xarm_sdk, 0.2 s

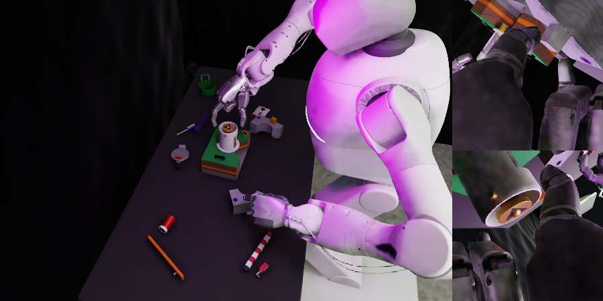R 425 -14 158, -9 48 -87, -98 -19 -1, 81, tips -61 -47 202, -59 -143 201, -28 -77 98, -6 -78 91, 12 -85 82. L 281 225 80, 30 -64 -70, 90 43 0, 31, tips -48 77 196, -47 117 196, -26 79 99, -6 81 93, 13 87 83. Camera 227 890 994, 16 -67 -72, -97 -22 0
right.set_servo_cartesian([425.3, -14.4, 157.9, -179.6, 29.1, -79.0])
right.set_gripper_position(729)
right.move_thumb(-61.3, -46.9, 201.7)
right.move_index(-59.3, -143.4, 201.0)
right.move_middle(-28.0, -77.1, 98.0)
right.move_ring(-6.4, -77.6, 91.5)
right.move_little(12.3, -84.7, 81.7)
left.set_servo_cartesian([281.0, 224.5, 79.6, -179.9, 45.4, 115.4])
left.set_gripper_position(271)
left.move_thumb(-47.9, 77.3, 196.3)
left.move_index(-47.0, 117.1, 196.5)
left.move_middle(-26.3, 79.3, 99.1)
left.move_ring(-6.1, 81.5, 93.5)
left.move_little(12.8, 86.6, 83.1)

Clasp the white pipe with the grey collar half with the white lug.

right.set_servo_cartesian([425.5, -14.4, 157.8, -179.6, 29.1, -78.9])
right.set_gripper_position(754)
right.move_index(-59.2, -143.2, 201.0)
left.set_servo_cartesian([283.5, 220.6, 76.6, -180.2, 45.3, 115.0])
left.set_gripper_position(278)
